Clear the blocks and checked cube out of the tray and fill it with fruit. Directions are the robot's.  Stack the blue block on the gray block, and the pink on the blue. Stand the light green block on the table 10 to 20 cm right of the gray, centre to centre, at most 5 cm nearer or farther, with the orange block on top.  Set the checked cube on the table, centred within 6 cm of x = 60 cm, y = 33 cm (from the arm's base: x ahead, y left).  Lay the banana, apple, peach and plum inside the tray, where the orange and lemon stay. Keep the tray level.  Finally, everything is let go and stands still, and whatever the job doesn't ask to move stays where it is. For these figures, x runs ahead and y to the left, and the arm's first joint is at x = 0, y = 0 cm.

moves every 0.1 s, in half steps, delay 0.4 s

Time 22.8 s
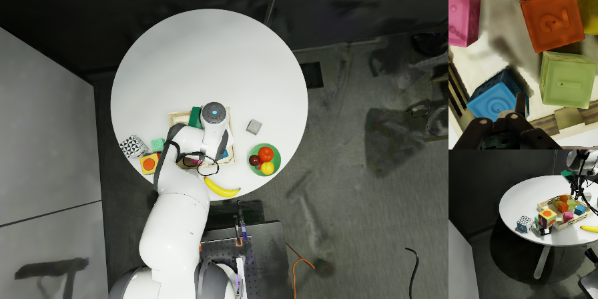C584 R494731289499600499525502597067e478597195

R501524513501506499500
R503522511501506499500
R503522511501506499500
R503522511501506499500
R504516510501506499500
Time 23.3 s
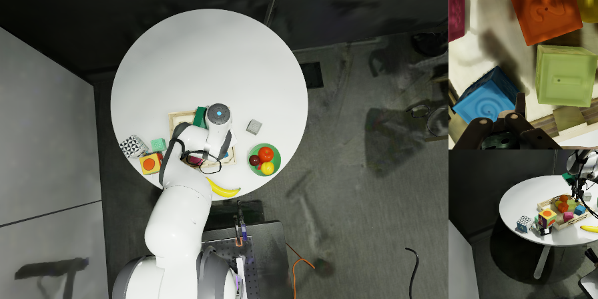C584 R496736290499600499529502596067e478600198

R503510508
R503504508
R501500507
R501500507
R501500504
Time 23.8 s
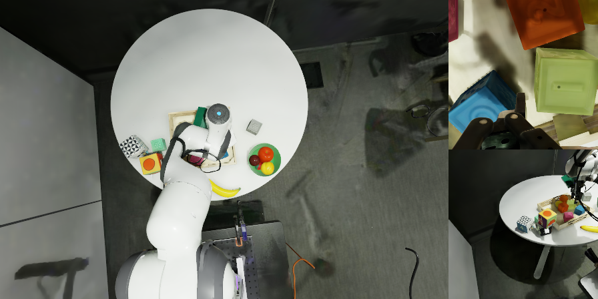C584 R496740291499600498529502596067e478603199

R503502503
hold
hold
hold
hold
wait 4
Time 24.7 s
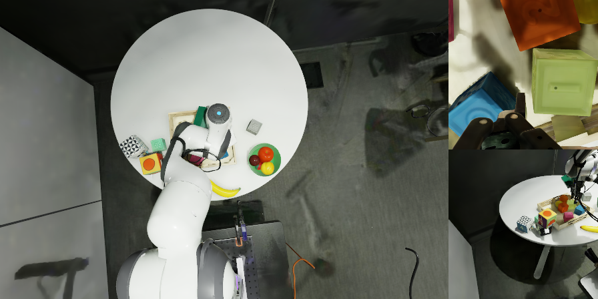C584 R497740292499600499530501595067e478603200

R500512503501502499505
R501524507503504500505
R500536506
R501544504
R500540503
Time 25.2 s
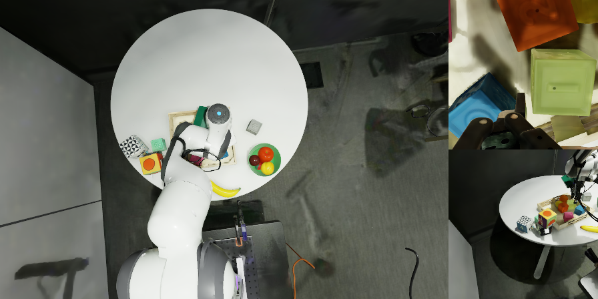C584 R497740292500600499532501595068e478604200

R500532503
R499518504500500500460
R499506504500500500460
R499500504500500500460
R497498503501500501460
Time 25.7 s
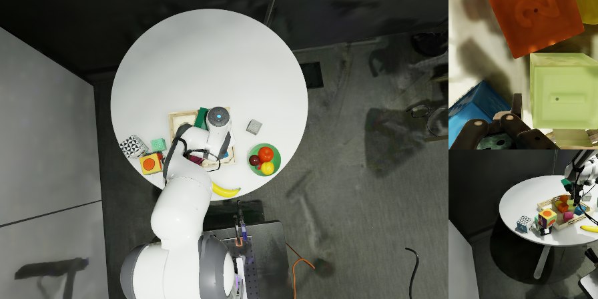C584 R497747292500600500533500594072e478607202

R499498501500500500460
R499498501500500500460
R499498501500500500460
hold
hold
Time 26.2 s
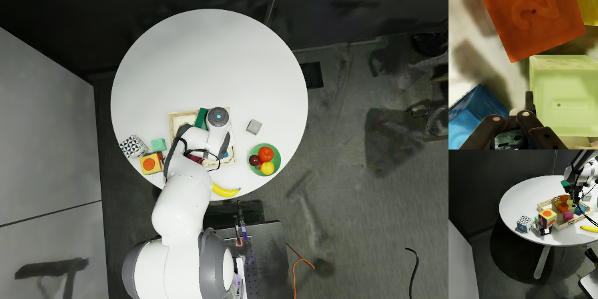C584 R497748293500600500533500594052e478608203

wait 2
R503474480496500501490
R508446463492498500490
R508410463490498501490
R504376462492496500490
R516368465493480501490
R530374465493464501490
R554402463493456501490
R572428465493452501490
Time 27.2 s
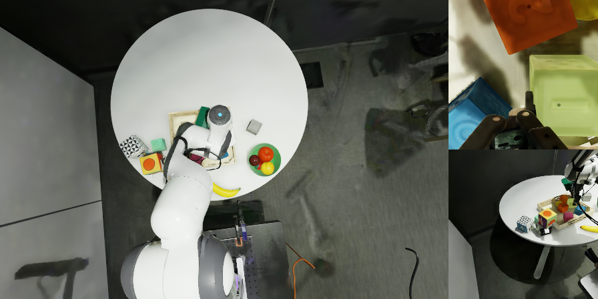C584 R498743293500600500534500594052e478606201

R585456472494450500490
R588472480496450501490
R585484489496450501490
R582488497497450500490
R581492507497448500490
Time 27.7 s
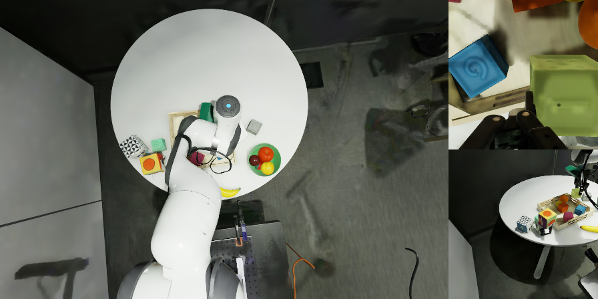C584 R505725294500600500514500599052e482596195

R583498513499448499490
R586506513499448499490
R589512510496450499490
R592516507496450499490
R592516507496448499490
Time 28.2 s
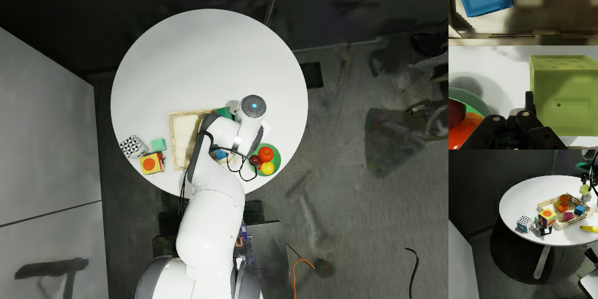C584 R522723294500600501486499599052e491596196

R591518506496448499490
R589518507496448499490
R588522506494448497490
R586524507493448499490
R586526507493450499490
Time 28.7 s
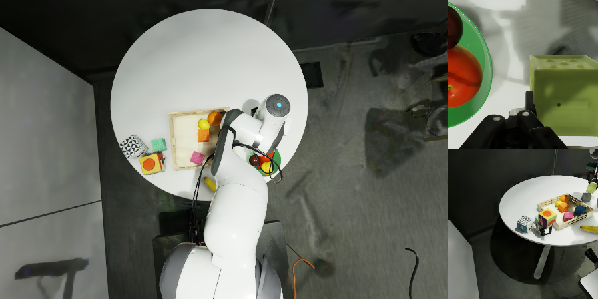C584 R539725297500600502458498591052e499600199

R586528510494450500490
R586534510494450500490
R583536510494450500490
R559528506494462500490
R550532507496464499490
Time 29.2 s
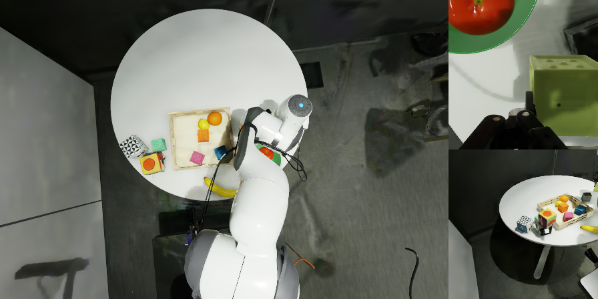C584 R556729298500600502434498575052e509606202

R538532507494466497490
R533532507494468497490
R528526506494474497490
R521524501494480500490
R514522500494486500490
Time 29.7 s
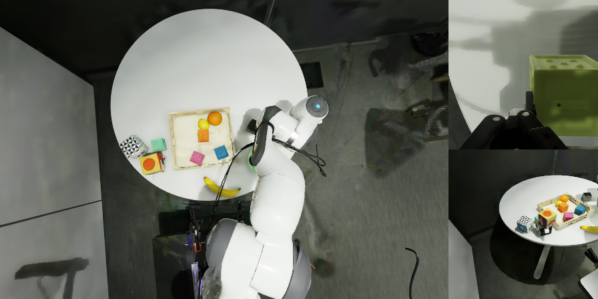C584 R569736300499600502418498557052e518615205

R510520499494490500490
R507518499496492499490
R506516497496492499490
R507516499496492499490
R508516497496492499490
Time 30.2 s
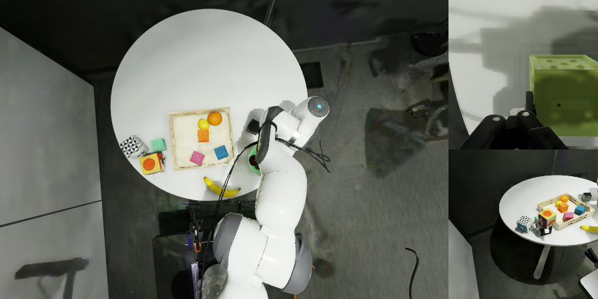C584 R572741301499600502413499548052e521621206

R508512497496492499490
R508506497496492499490
R508500497496494499490
R507498496496494499490
R506496494496494499490
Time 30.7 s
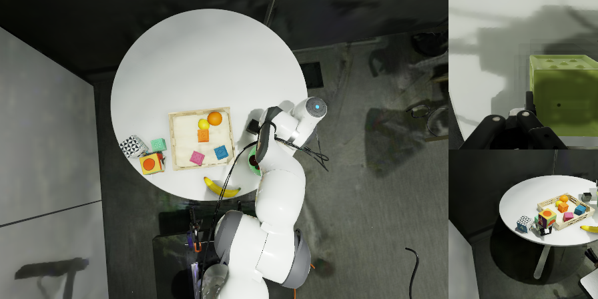C584 R572745302499600502412499548052e521624207

R507498493496494499490
R507498493496494499490
R506498492496494499490
R504498493496494499490
R504498493496494499490
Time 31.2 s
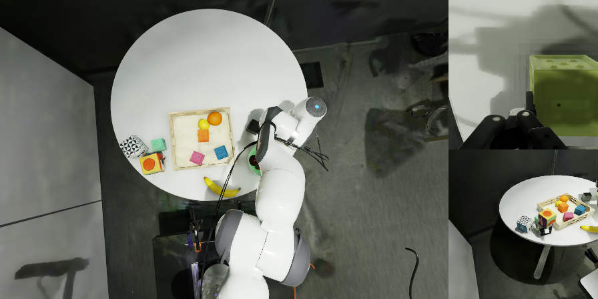C584 R572746302499600502412499548052e522625207

R504498493496494499490
R507498493496494499490
R507498493496494499490
R504498493496494499490
R503498494496494499490
R503498494496496499490
R503498494
R503498494
R503498494
R503498494
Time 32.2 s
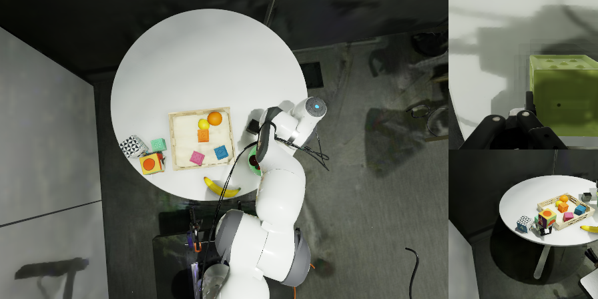C584 R573745302500600501412499547052e522625207

R503498494
R501498496
hold
hold
hold
R501508504
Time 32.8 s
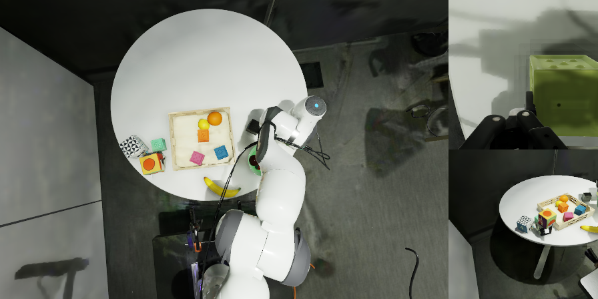C584 R573745301500600500411500546052e522625207

R503516508503500500490
R503524508
R504528507
R504526507
R504520510
R504512510504500499526
R503506511504500499526
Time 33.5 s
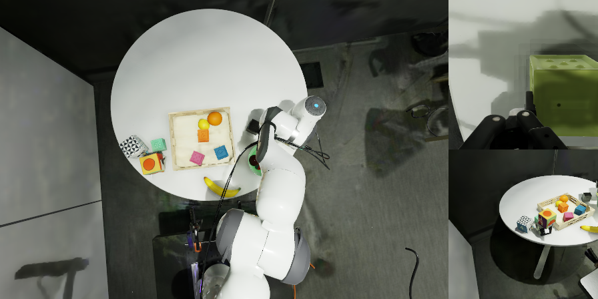C584 R573747301500600499411500545052e522626208

R504504510504500499526
R503504508504500499519
R503504508504500499510
R501504507
R501504507
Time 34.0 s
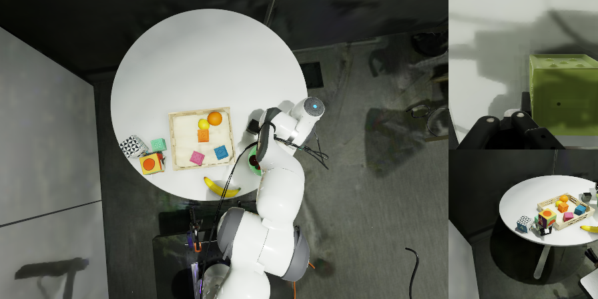C584 R573750301500600499411500545063e523628208

R503504506
R503504506
R503504506
R503504506
R503504506
R501504507
R494476489499500501500
R484448470493500504500
R484410470493498504500
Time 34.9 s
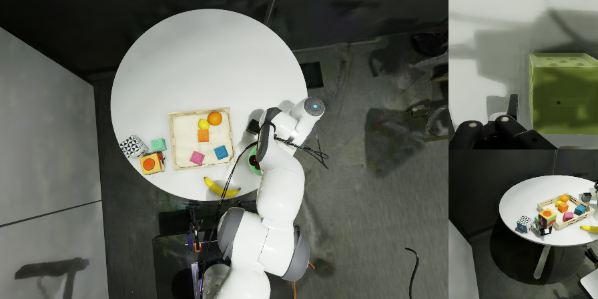C584 R573750302500600499411500545078e523628208

R483380469493498504500
R459386465493494501500
R435408458493490501500
R409440452492486503500
R392462449492484503500
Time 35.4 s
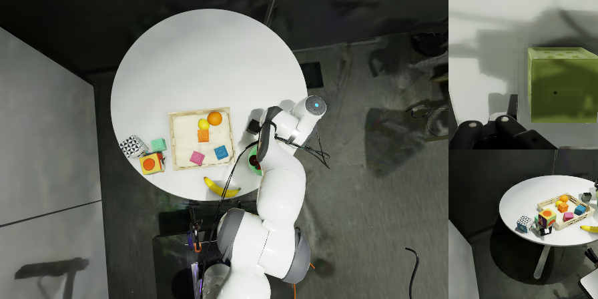C584 R573745303500600500411500545078e522626207

R392474455493484501500
R398478460497484500500
R405480468500484497500
R409482469503486497500
R411482470503486497500
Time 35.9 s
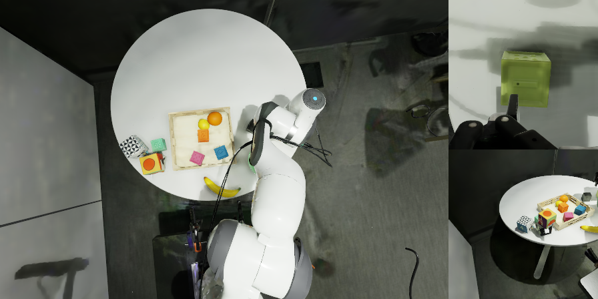C584 R562732301499600499408499539078e517614204

R411482470503486497500
R409482469501486499500
R408480465500486497500
R408480462500486497500
R408480462500486497500
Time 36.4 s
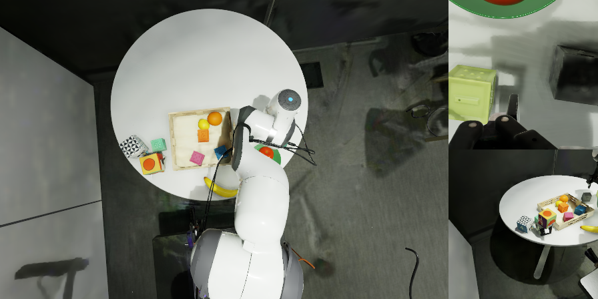C584 R545731301499600500405499530078e510607203

R409482460500486497500
R411484462499488499500
R411484462499488499500
R412486463500488497500
R412486463500490497500
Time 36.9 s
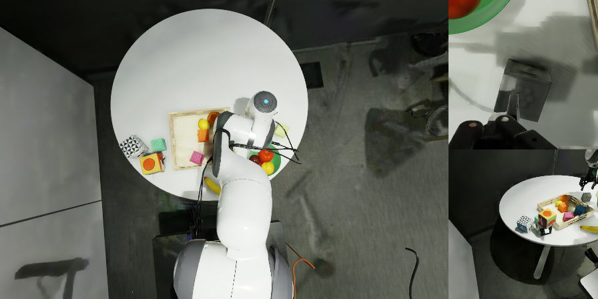C584 R527730299499600500402499519078e504602201

R412488463500490497500
R414490465500490497500
R415490466500490497500
R415494466500490497500
R417496468500490497500
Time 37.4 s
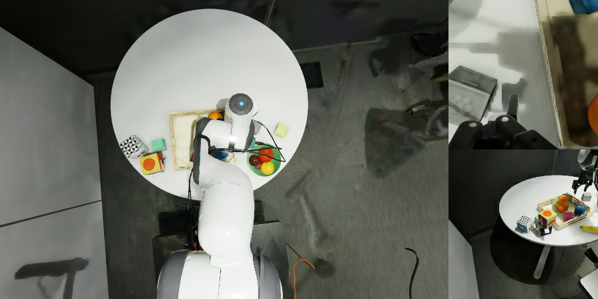C584 R510730297499600500400499509078e498599199

R417500468501490496500
R421502469503490497500
R446498472501494499500
R458506475500494497500
R469510477500496497500
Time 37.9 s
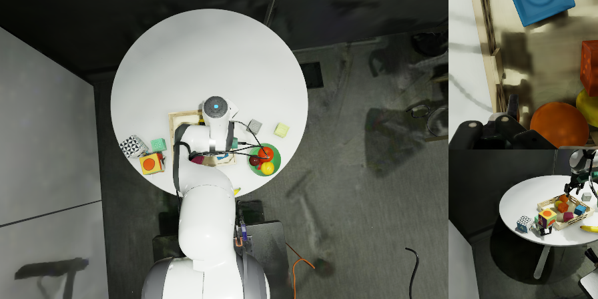C584 R492731295499600499400499499078e492598198

R470514482500496497500
R475516483
R486522489
R496526490
R501526493
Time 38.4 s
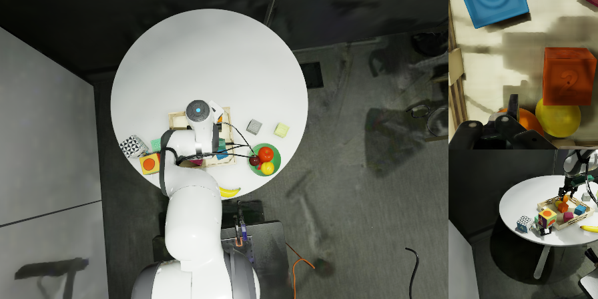C584 R481733293499600499400499493078e488598198

R504526496
R503522497
R503522500
R503520500
R501516501
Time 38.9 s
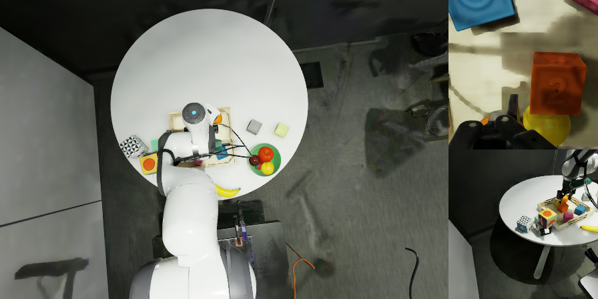C584 R477737292499600499400499490078e487599199

R501510501
R501506501
hold
hold
hold
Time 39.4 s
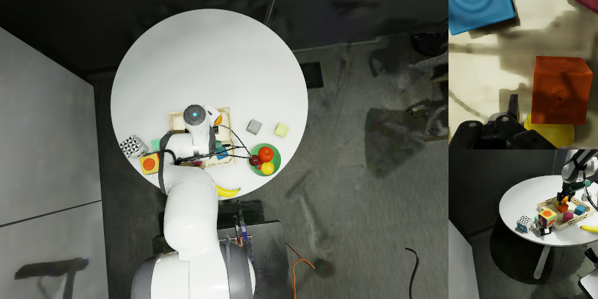C584 R477740292499600499400499490078e487601200

hold
hold
R506500500
R504498499
R503498500
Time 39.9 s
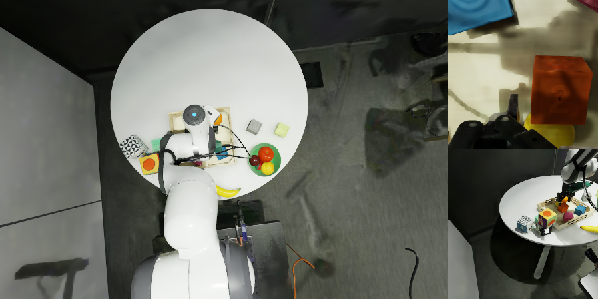C584 R477741292499600499400499492078e487602200

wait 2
R499512501501504499491
R497524506503510500491
R497536503503508500494
R499544501
R499538501
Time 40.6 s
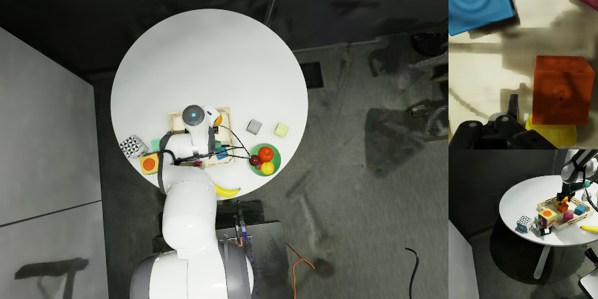C584 R477741292500600500400500492076e486602200

R500530503
R500516506499502501460
R500508506499500501460
R499502504499500501460
R499500501499500501460
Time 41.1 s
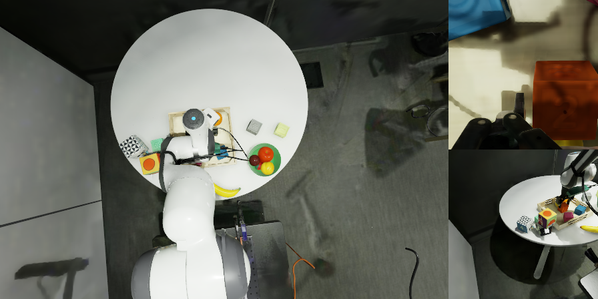C584 R477747292500600501400500496069e485605202

R500500500499500501460
R500500500499500501460
R500500500499500501460
hold
hold
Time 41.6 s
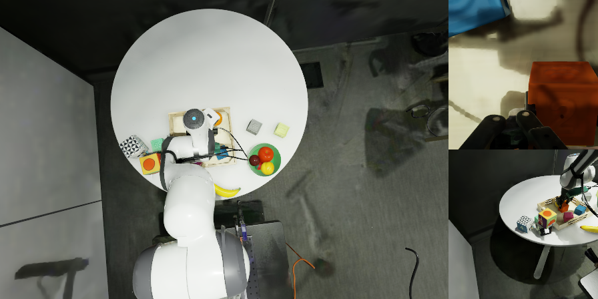C584 R477748293501600501400501496052e485606203

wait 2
R503472477494500500490
R504442456492500500490
R507406456492502500490
R508374460492502500490
R534380466494506500490
R558402467494510500490
R579432466496514501490
R589456467494516503490
